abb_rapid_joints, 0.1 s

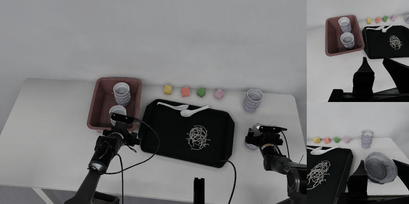R joints -1 84 -20 2 -31 -2, 350 -304 121, 87 -1 -49, -2 -100 -1, 74. L joints -9 54 -37 -5 36 7, 256 243 207, 64 -16 -75, -24 -97 0, 49. Camera -322 98 1237, 58 4 -81, 7 -100 0
T_ROB_R: MoveAbsJ [-0.8,84.0,-19.8,1.8,-31.1,-1.8], vmax, fine, tool0;
T_ROB_R: g_MoveTo 74.0;
T_ROB_L: MoveAbsJ [-9.1,53.6,-36.9,-5.1,36.0,6.5], vmax, fine, tool0;
T_ROB_L: g_MoveTo 49.4;

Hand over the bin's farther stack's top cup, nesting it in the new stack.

T_ROB_R: MoveAbsJ [-0.9,84.8,-20.8,1.0,-29.8,-1.4], vmax, fine, tool0;
T_ROB_R: g_MoveTo 99.0;
T_ROB_L: g_MoveTo 50.2;
